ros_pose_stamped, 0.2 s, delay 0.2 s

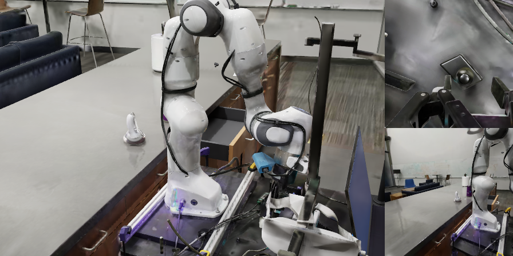R -5 -319 60, -23 13 -97, 92 35 -17, 56. Camera -1197 -534 865, 85 35 -39, 39 -92 0
pose: {position: {x: -0.0047, y: -0.3190, z: 0.0597}, orientation: {x: -0.568, y: -0.812, z: 0.012, w: 0.132}}
gripper: {position: 0.0556}

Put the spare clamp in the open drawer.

pose: {position: {x: -0.0154, y: -0.3184, z: 0.0333}, orientation: {x: -0.572, y: -0.808, z: 0.011, w: 0.138}}
gripper: {position: 0.0561}
